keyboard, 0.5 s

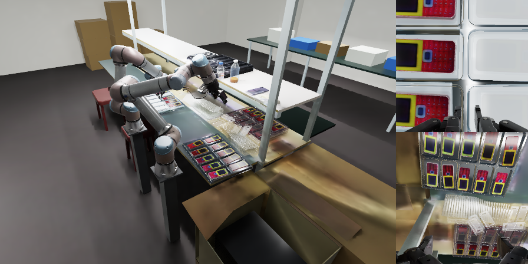R 140 607 1266, 44 87 23, -54 5 84, 88. L -385 988 2140, 0 100 -1, -87 0 -50, 20. Camera 1048, 0 55 83, 100 0 0

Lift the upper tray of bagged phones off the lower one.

L> d1 f4 w1 x1
